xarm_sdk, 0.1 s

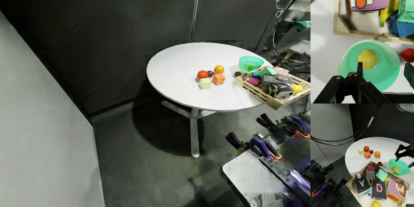R 567 -420 168, 5 12 -99, -11 99 11, 67. Camera 153 539 556, 65 -25 -72, -43 -90 -7
arm.set_servo_cartesian([566.9, -420.4, 168.2, 173.8, 3.9, -173.8])
arm.set_gripper_position(646)

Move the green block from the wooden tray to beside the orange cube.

arm.set_servo_cartesian([520.0, -393.9, 180.3, 168.7, 5.0, -175.6])
arm.set_gripper_position(652)
